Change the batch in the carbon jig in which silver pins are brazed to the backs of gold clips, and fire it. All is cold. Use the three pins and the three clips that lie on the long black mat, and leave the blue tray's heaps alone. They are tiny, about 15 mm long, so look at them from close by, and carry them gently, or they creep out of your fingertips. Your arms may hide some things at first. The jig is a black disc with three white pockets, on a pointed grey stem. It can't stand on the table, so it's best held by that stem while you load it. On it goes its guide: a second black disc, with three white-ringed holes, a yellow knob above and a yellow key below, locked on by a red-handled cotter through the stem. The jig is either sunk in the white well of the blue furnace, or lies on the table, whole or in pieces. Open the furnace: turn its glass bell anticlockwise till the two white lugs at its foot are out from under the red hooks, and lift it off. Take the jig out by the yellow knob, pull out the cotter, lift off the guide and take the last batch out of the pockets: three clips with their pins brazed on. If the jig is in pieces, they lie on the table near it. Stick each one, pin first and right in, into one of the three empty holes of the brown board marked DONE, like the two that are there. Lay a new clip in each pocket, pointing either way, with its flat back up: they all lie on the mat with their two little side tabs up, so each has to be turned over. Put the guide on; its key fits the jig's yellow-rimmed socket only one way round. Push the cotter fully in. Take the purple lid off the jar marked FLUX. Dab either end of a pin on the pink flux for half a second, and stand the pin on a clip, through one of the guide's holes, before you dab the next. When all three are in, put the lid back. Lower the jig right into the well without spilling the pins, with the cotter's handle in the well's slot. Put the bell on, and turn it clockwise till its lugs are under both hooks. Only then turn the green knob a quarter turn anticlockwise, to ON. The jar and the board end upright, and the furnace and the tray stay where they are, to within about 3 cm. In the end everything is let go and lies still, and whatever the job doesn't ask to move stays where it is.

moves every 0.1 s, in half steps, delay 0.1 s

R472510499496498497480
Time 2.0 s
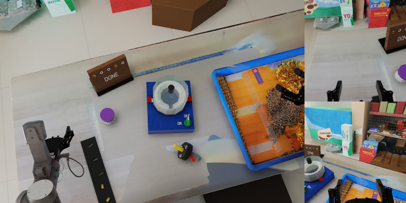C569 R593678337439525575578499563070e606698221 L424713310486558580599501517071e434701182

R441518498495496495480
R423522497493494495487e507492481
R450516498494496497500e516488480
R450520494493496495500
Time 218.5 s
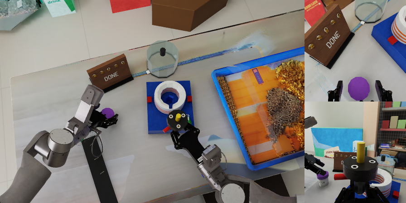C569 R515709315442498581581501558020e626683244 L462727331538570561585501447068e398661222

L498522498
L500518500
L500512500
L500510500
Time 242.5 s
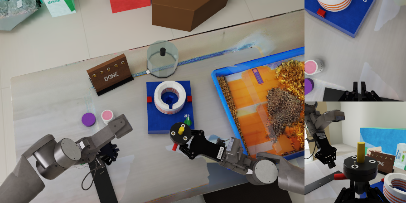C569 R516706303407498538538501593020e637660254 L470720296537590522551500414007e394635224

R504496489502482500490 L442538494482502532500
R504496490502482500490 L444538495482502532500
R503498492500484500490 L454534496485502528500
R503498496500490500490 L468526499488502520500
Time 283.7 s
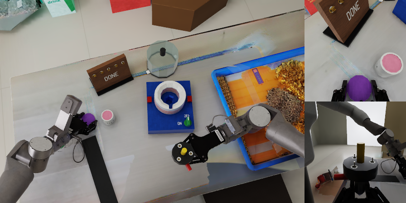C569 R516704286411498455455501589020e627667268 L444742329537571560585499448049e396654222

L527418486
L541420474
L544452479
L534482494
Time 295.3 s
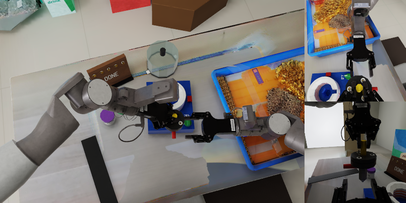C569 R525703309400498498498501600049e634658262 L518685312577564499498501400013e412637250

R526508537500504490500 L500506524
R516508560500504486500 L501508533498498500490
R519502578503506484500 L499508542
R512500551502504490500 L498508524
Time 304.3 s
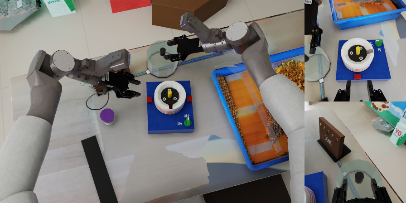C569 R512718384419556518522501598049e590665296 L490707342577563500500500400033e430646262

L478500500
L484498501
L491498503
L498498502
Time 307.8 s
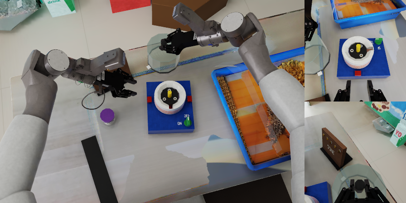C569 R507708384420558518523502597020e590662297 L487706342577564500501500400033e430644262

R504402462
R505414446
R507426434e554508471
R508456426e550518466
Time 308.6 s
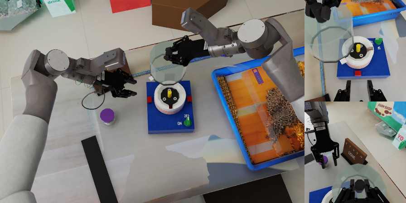C569 R509685359420557518522501597020e612662286 L487706342577564500501500400033e430644262

R508494439
R509508447
R508518453
R505520456
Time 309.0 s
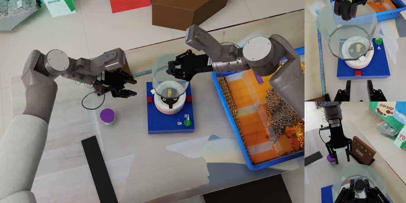C569 R511686348420557518522501597020e619663280 L487706342577564500501500400033e430644262

R503510472e511512482
R502512490e502514490
R498516500
R496520497
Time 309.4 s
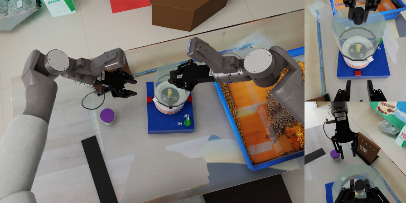C569 R512690343420557518522500597020e622664276 L487706342577564500501500400033e430644262

R498516500
R498512500
R498510502
R496508501
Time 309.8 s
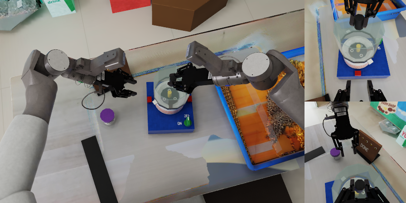C569 R512693343420557518522501597020e622665276 L487706342577564500501500400033e430644262

R496508499
R498508500
R498506500
hold
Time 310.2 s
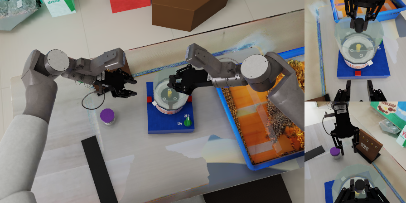C569 R512696343420557518522501597020e622666275 L487706342577564500501500400033e430644262

R498498502
R497496504
R498496502
R496494501
R496494501
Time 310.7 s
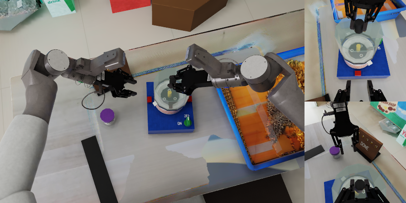C569 R512696343420557518523501597020e622666275 L487706342577564500501500400033e430644262

R496494501
R496494501
R496494501
R496494501
R498494502
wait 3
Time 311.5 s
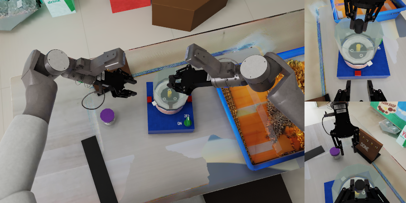C569 R512696343420557518522501597020e622666275 L487706342577564500501500400033e430644262

hold
R500504500
R500510500
R500514500
R500516498
R500516498
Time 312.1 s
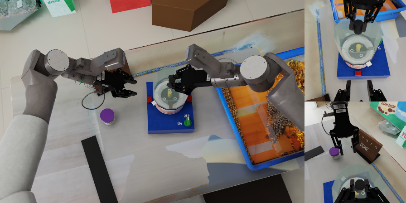C569 R512697343420556518522500598020e622666275 L487706342577564500501500400033e430644262

R500516498
R500532498
R500542498
R502538498
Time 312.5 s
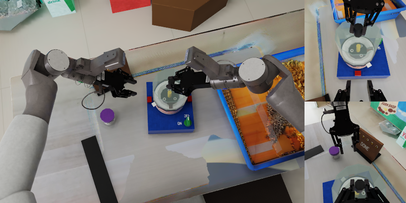C569 R511699343419556518522500598020e622667275 L487706342577564500501500400033e430644262

R503528496
R500526498
R501528496
R501524496
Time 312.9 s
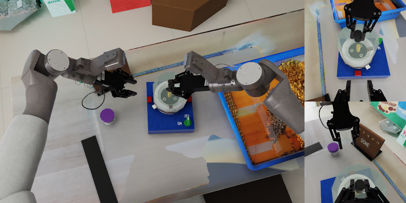C569 R511705343419556518522500598020e622668274 L487706342577564500501500400033e430644262

R500520498
R500514498
R500514498
R500514498
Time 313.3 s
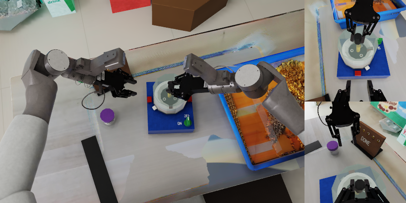C569 R512707343420557518522500598020e621669274 L487706342577564500501500400033e430644262

R501518496
R501516496
R500512498
R500508498
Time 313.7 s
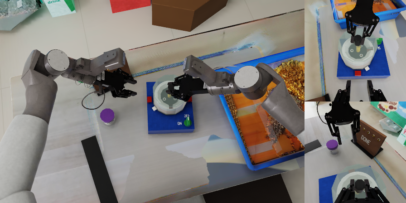C569 R511709343419556518522500598020e621670273 L487706342577564500501500400033e430644262

R503508496
R502508498
R502508498
R502506498
R502506498
R501508496
R501508496
R502508498
R502508498
R502506498
R502506498
R502508498500512498490
R502508498498524498490
R502508498500528498490
R502508498500528500490
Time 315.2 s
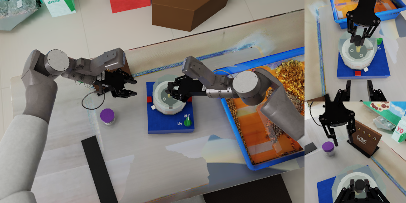C569 R511709343421556525530500595020e622670272 L487706342577564500501500400033e430644262

R503508496498528500490
R503508496498528498490
R503508496498528498490
R503508496498528500490
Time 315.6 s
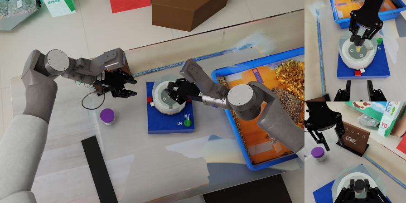C569 R511709344428556541549500587020e622674268 L487706342577564500501500400033e430644262

R503508496500528500490
R503508496500528500490e468552472
R501506496498528500490e460556473
R500506498498528500490
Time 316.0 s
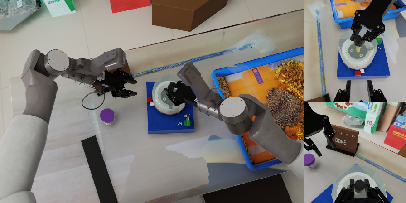C569 R512709344439556557568500573021e618683263 L487706342577564500501500400033e430644262

R499506496498516500490
R499506496
R501506496
R501506496
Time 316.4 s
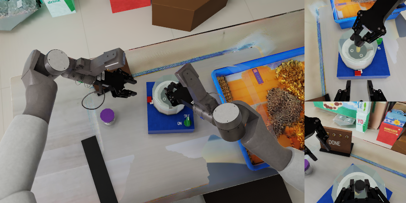C569 R512709344445556562575500566021e613688261 L487706342577564500501500400033e430644262

R501506496
R501506496
R501506496
R500506498
R500504498
R500504498
R500504498
R500504498
R500504498
R499504496500486500490
R499504496500472500490
R500504498498466498490
R500504498498466498490
R500504498500466498490
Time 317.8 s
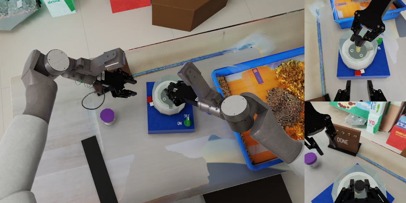C569 R512709344435556551561500579021e619681264 L487706342577564500501500400033e430644262

R502504498500466498490
R502504498500466498490
R502504498500468498490
R502506500500482498490
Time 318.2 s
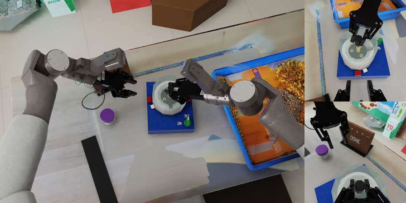C569 R511709343425556535543500590020e622674268 L487706342577564500501500400033e430644262

R502508500
R502508500
R502508500
R502508500
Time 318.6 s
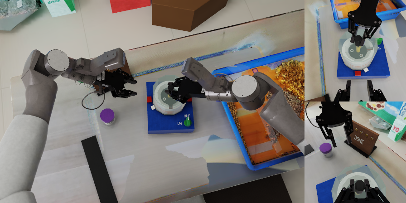C569 R511709343422556529535500594020e622672270 L487706342577564500501500400033e430644262

R502508498
R502508498
R502508500
R502508500
R502508498
R502508498
R502508500
R502508500
R502508498
R502508498
R502508500498510498490
R504508501498520498490
R502508498500524498490
R502508498500526500490
R502508498500524500490
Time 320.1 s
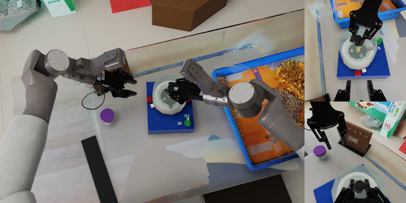C569 R511709344427556540548500588020e622675268 L487706342577564500501500400033e430644262

R502508498498524500490
R502506498498524498490
R501506496498524498490
R501506496498524500490
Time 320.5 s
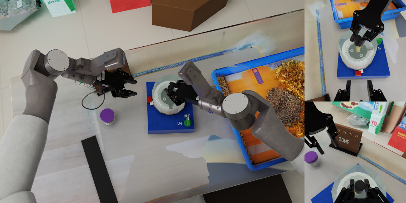C569 R512709344436556552563500578021e619681264 L487706342577564500501500400033e430644262

R502506498500524500490
R502506498500524500490e460548475
R501504496498524500490e456548474
R500504498498516500490
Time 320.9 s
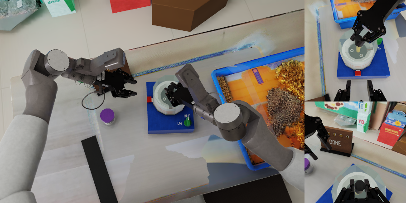C569 R512709344445556562574499567021e614688261 L487706342577564500501500400033e430644262

R498504498
R500504498
R500504498
R500504498
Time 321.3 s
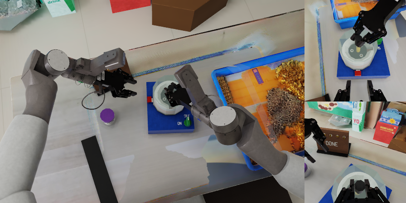C569 R512709344449556565579500562021e610691259 L487706342577564500501500400033e430644262

R500504498
R500504498
R500504498
R500504498
R500504498
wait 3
R500504498498500500521
R500504498498500500520
R500502500500500500517
R501498504
R500498502
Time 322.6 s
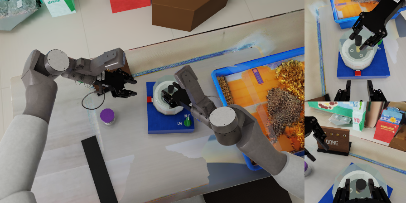C569 R512710344449557565579500562039e610692258 L487706342577564500501500400033e430644262

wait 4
R507484493
R515472484
R519462481
R521460483
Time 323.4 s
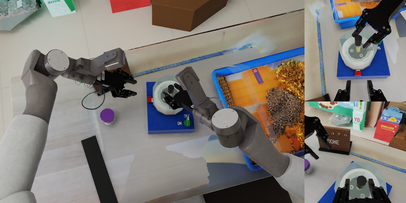C569 R514708341449557564578500562040e610692257 L487706342577564500501500400033e430644262

R525466472498514500495e497508483
R529470460496530497495e465534470
R521478447494534499500
R518484444494534501500
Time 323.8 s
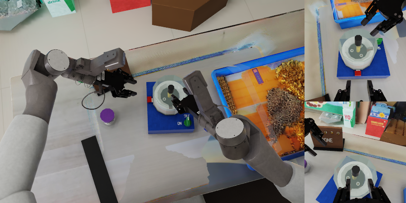C569 R520703335461560570587498550036e608695252 L487706342577564500501500400033e430644262

R517510446494532501500e452536445
R516532444493530503500e484514461
R511534459494518501500
R510540465496512499500e509500469
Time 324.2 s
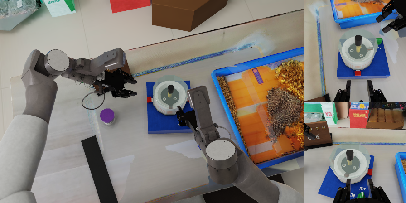C569 R524706325478563574596500528035e600702243 L487706342577564500501500400033e430644262

R519544471498516500500
R512554466494514501500
R510542475496512499500e480510440
R508534487496512499500e464516439
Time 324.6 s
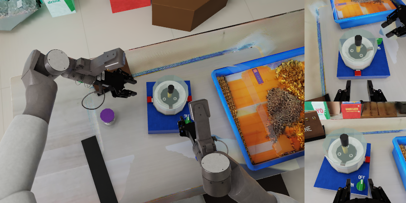C569 R528714320486564575598500519035e601702236 L487706342577564500501500400033e430644262

R504534490493514503500
R504526499498512502500
R504518501498510500500e468508464
R502514498498508500500e461508457
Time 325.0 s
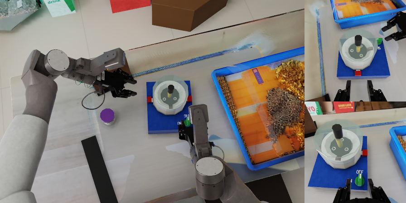C569 R529720318492566575599500511035e595704228 L487706342577564500501500400033e430644262

R502514498497508504500
R504512501
R506508503500506500500e471502469
R506508503500506500500e462502461
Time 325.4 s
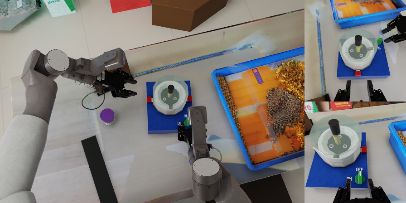C569 R529723318495567574600500507035e590705223 L487706342577564500501500400033e430644262

R502512498496506501500
R504506501
R504500503
R503496505
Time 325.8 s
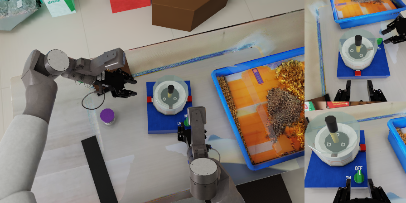C569 R529724317497568573600500504035e586705218 L487706342577564500501500400033e430644262

R503496505
R503496505
R503496505
R503496505
R502498502
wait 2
R500506510
R501514518
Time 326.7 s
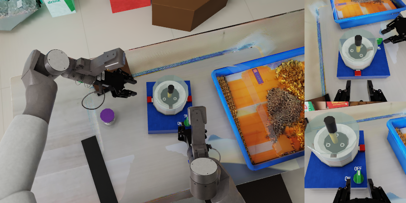C569 R529725318497568573600500504035e585705219 L487706342577564500501500400033e430644262

R501516520
R501512516e489500494
R500508510e486500487
R499510504
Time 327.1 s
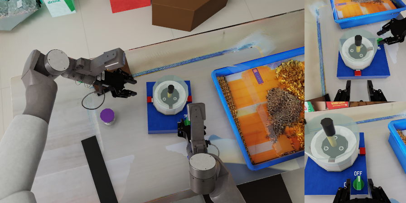C569 R529727321497567574600500504035e585706220 L487706342577564500501500400033e430644262

R499510504
R501508508
R500508510
R500508510
